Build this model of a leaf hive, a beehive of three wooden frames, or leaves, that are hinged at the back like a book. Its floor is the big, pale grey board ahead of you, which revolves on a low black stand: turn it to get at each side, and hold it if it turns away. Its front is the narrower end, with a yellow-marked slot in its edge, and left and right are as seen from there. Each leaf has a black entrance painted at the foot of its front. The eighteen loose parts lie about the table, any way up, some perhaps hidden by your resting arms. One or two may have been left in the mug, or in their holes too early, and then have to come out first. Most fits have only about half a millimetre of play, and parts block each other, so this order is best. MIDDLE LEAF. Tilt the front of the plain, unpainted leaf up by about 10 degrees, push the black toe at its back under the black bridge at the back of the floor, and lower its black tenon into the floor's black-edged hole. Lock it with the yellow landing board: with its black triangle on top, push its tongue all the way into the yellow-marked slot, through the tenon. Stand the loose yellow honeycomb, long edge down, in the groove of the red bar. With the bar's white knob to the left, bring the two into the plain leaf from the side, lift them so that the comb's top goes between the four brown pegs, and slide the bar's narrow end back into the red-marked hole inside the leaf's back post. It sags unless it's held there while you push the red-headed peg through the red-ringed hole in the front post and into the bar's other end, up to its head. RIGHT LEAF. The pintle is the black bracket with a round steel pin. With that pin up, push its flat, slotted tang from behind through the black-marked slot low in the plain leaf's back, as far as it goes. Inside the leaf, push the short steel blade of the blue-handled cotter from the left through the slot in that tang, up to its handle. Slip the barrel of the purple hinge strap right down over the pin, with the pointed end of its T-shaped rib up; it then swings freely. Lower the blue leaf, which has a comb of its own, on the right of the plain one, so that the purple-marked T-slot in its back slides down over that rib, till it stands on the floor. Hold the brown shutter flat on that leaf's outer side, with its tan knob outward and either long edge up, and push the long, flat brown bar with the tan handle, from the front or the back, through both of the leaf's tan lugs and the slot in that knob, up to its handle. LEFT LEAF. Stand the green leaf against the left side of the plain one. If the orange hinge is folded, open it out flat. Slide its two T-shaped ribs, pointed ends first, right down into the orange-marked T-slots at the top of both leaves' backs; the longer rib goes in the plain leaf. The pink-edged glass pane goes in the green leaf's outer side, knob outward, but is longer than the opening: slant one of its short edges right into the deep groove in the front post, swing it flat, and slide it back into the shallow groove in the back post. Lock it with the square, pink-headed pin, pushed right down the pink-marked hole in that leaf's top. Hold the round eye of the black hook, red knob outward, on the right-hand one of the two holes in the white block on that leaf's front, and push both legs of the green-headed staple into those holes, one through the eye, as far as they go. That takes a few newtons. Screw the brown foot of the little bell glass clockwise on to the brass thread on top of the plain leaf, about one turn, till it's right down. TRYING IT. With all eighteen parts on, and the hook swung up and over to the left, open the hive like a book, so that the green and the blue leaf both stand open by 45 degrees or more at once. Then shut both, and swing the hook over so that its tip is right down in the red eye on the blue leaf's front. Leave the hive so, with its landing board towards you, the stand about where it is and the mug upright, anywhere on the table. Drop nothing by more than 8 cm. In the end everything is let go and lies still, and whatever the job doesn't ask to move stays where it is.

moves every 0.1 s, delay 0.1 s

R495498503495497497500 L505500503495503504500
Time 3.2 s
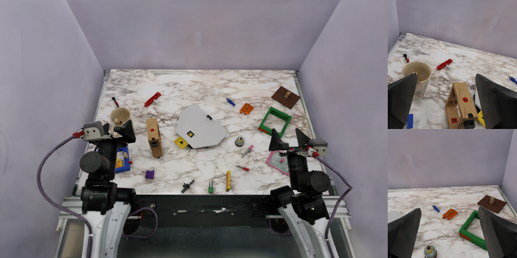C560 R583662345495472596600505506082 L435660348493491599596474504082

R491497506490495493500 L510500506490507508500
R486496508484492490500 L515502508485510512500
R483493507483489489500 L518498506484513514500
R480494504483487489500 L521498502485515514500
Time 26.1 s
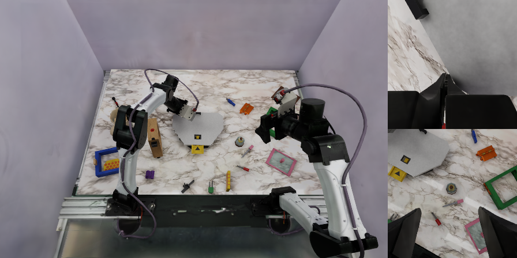C560 R566668352458556572586500550082 L486731406549586513454539420000

L501504497
L501504497
L500498505499500500500
L499492513
L499479513
L501469515
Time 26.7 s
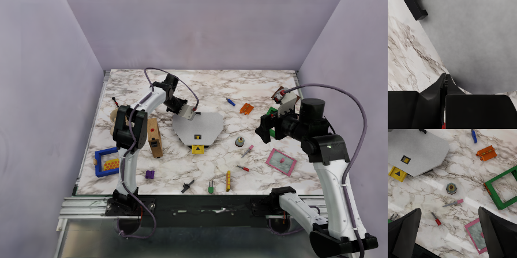C560 R566668352458556572586500550082 L485728405548588509453533418000

L506469508502495500540
L511471503502490501540
L513474496501484503540
L516468493503480505534
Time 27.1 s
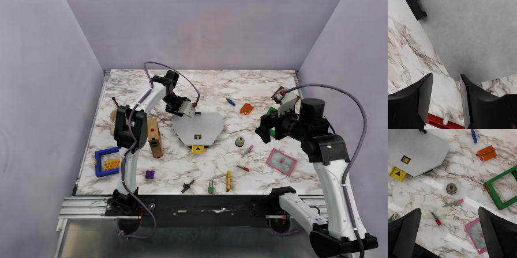C560 R566668352458556572586500550082 L485725400545590502459522412041

L517462492505477506530
L514461491506474507518
L510467491506471507500
L508474491506470507500
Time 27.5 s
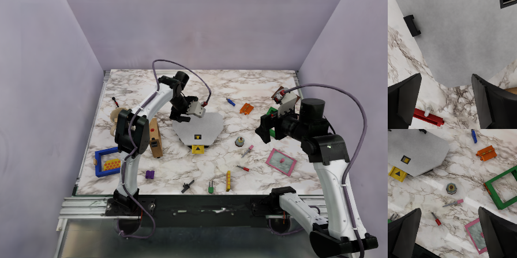C560 R566668352458556572586500550082 L490717390536593505475515404070

L507478491507469506500
L508478493509469505500
L509477495511469503500
L511476497513469502500
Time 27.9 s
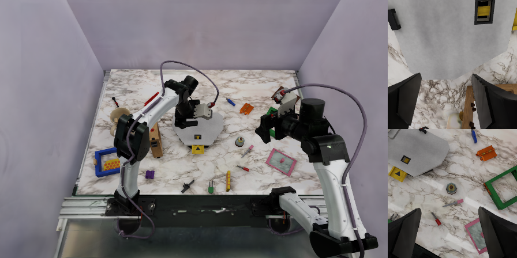C560 R566668352458556572586500550082 L491714379525597508498508400070

L512478498514468501500
L513479498515468500500
L513481499516468498500
L514481499517468497500
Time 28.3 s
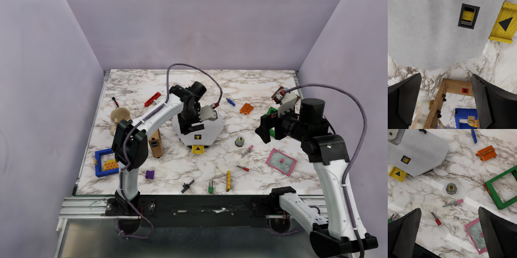C560 R566668352458556572586500550082 L493711370515598514524510403071

L515480501519468495500
L517480504521468494500
L519481505521469492500
L520482507522469490500
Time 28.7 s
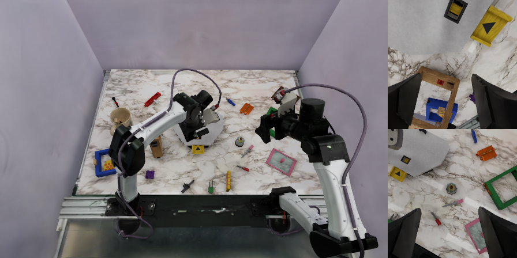C560 R566668352458556572586500550082 L494709361507597521547516413071

L522484509523469489500
L523485509524469488500
L525486510525470486500
L525488511525470484500
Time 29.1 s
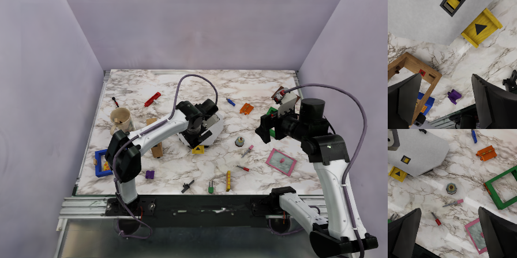C560 R566668352458556572586500550082 L495709354501595530567522429071

L525488512526470483500
L527487513527470481500
L528489513527471480500
L529491513527472479500
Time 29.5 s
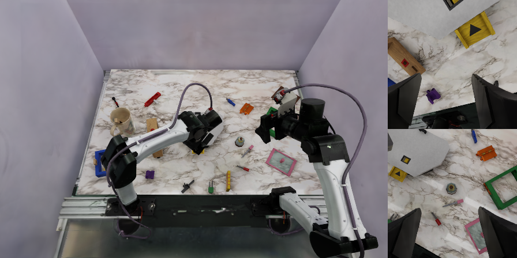C560 R566668352458556572586500550082 L497710348497591540583525450071

L530494514527472477500
L532497515527473476500
L532502515527473475500
L533505514527474474500
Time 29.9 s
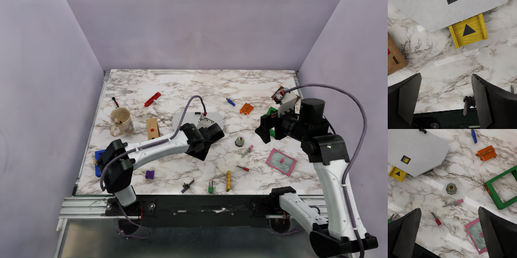C560 R566668352458556572586500550082 L499715343495587550593522472071

L531498519525480477500
L530497521523484478500
L530494524521488479500
L527496523520490481500
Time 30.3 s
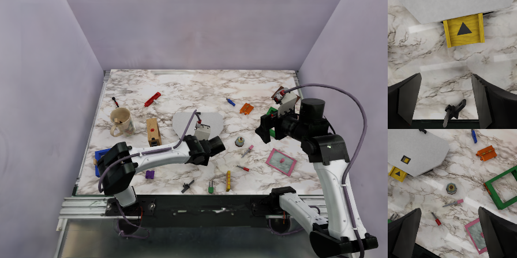C560 R566668352458556572586500550082 L500721341494582557598516488071

L527496521519492483500
L527493521518493484500
L527491521517494484500
L526491521517494485500
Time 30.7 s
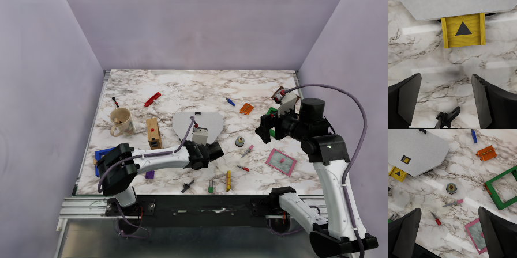C560 R566668352458556572586500550082 L501725340495580559599511493071

L525491521516495486500
L525491520516495487500
L524490521516495487500
L523488521515496488500
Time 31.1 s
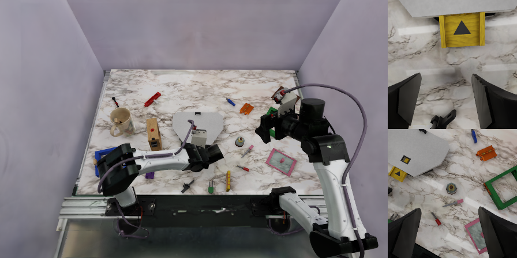C560 R566668352458556572586500550082 L502727340496579561600508496071

L523487521515497489500
L523486522514497490500
L522485522514497490500
L522485521514498490500
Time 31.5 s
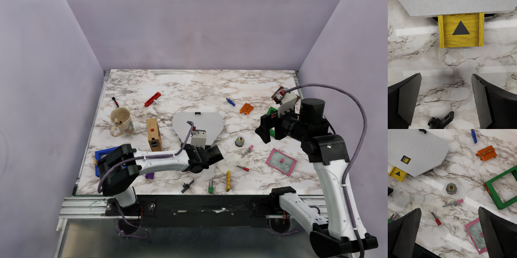C560 R566668352458556572586500550082 L502728340496578562600507497071

L521486520513498491500
L519488517511498492500
L515490514508499493500
L512493510506499494500
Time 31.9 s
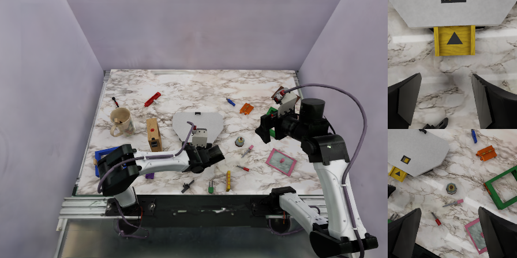C560 R566668352458556572586500550082 L505725344498573568600503499071

L510495507503500496500
L507498503
L504499501
L502500500
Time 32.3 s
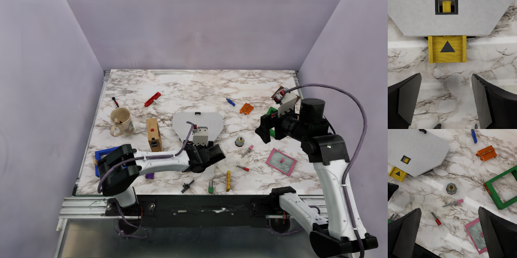C560 R566668352458556572586500550082 L507724345501570571600499500071

hold
hold
L501508506499499499500
L501514511
L500518514499498498500
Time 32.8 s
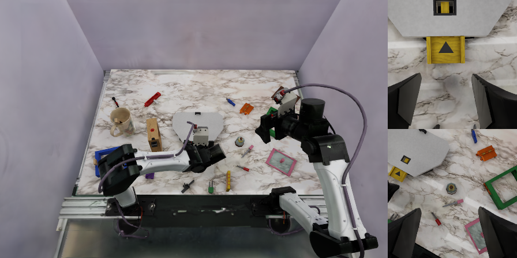C560 R566668352458556572586500550082 L508725346501570571600498500071

L498519514
L496518512
L495518508
L494518505497501501500
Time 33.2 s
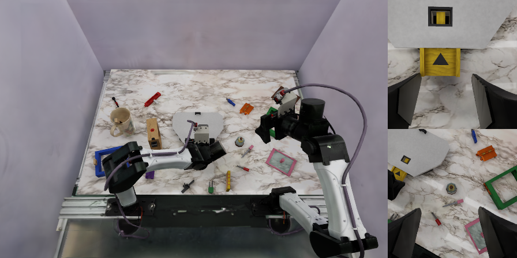C560 R566668352458556572586500550082 L509727350501569572600497501071

L494520507
L494522509
L494524511
L494524512497498500500
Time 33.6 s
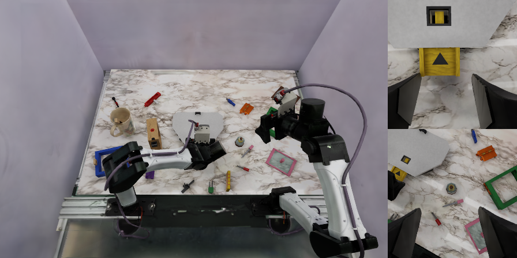C560 R566668352458556572586500550082 L509727350502569572600498499071

L494524510497498499500
L494524508497498499500
L493524507496498499500
L493524506496498499500
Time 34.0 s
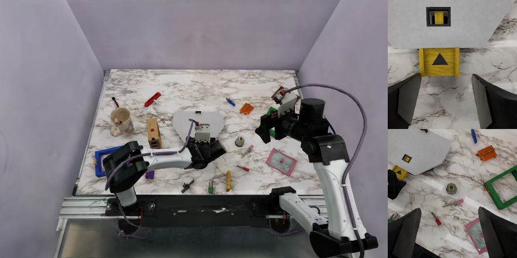C560 R566668352458556572586500550082 L510727351502568573600498499071

L493525506496498499500
L493525505496497499500
L493525505496497499500
L493525505496497499500
L493525505496498499500
L493525505496498499500
L493525505496498499500
L492525505496497499500
L493524505496497499500
L493525505496497499500
L493525505496497499500
L492525505496497499500
L492525505496497499500
L492525505495497499500
L492525504495498499500
L493525504495498499500
L493525504495497499500
L492525505496497499495
L493525505496497499495
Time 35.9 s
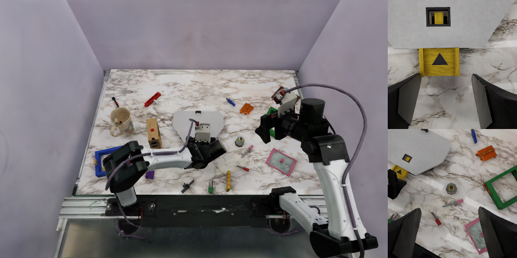C560 R566668352458556572586500550082 L510727352502568573600498498070

L492525504495497499495
L493524504495498499495
L494524503495498499495
L494525503495498499495
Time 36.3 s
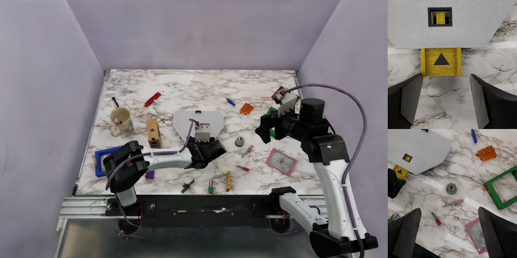C560 R566668352458556572586500550082 L509727352501568574600499499064

L494524502495498499495
L495524502495498498495
L495524502495498498495
L495524502494498498495
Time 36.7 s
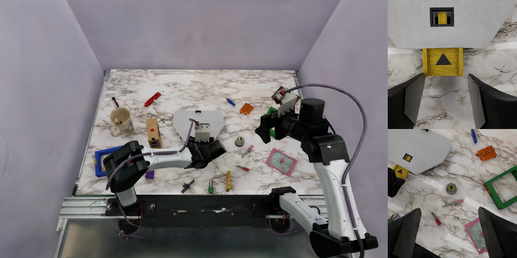C560 R566668352458556572586500550082 L509727353501567574600499499060

L496524502494498498495
L496524501494499498495
L496524501494499498495
L496524501494499498495
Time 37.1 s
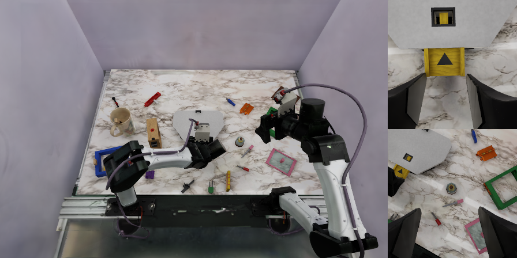C560 R566668352458556572586500550082 L509727353501567574600500499054

L496524501494499498495
L497524501494499497495
L497524500494499497495
L497524501494499497495
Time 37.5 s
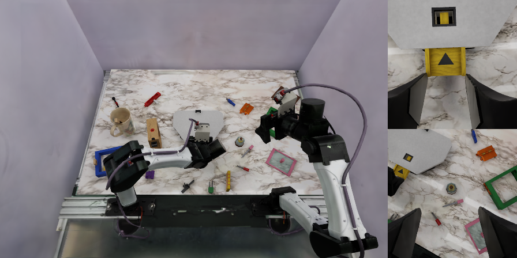C560 R566668352458556572586500550082 L509727353500567574600500499052

L497524501494499497509
L497524501494499497500
L497524500494499497500
L497524500494499498500
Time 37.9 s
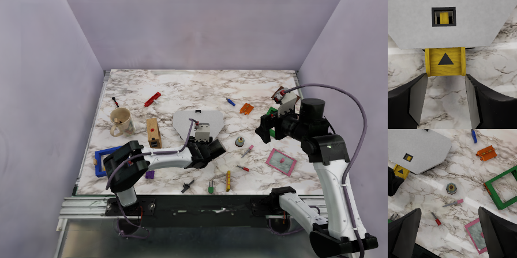C560 R566668352458556572586500550082 L509727353500567574600500500052

L497524501494499498500
L497524501494499498500
L497524501494499497500
L496524501494499498500
L497523499494499498500
L497521498495499498500
L498519496495499498500
L498518495495499498500
L499517494495499498500
L499515493496499498500
L500513491496500498500
L499512491496499498500
L499511489496499498500
L499511487496499498500
L499511485496500498500
L497511483496500500500
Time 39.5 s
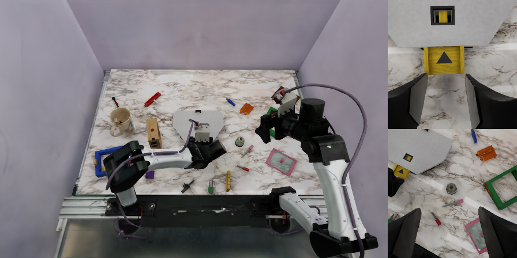C560 R566668352458556572586500550082 L510727352501567574600498500052

L495511484496500500500
L493511483496500501500
L490511483496500502500
L488511483496500503500
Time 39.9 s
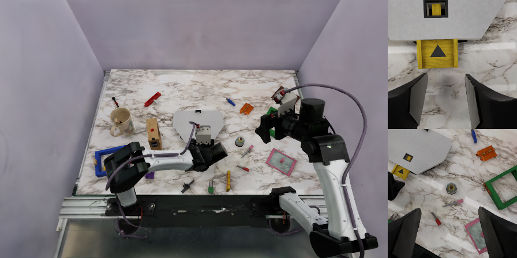C560 R566668352458556572586500550082 L511727349503567574600495500052

L488510483497500503500
L488508483497499502500
L487507484497499502500
L487506485498499502500
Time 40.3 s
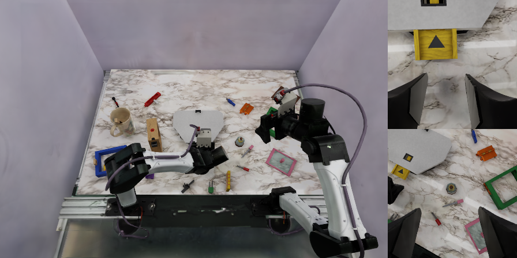C560 R566668352458556572586500550082 L512729346504568573600496499052

L486505485498499503500
L487504486498499502500
L487503486
L486502486
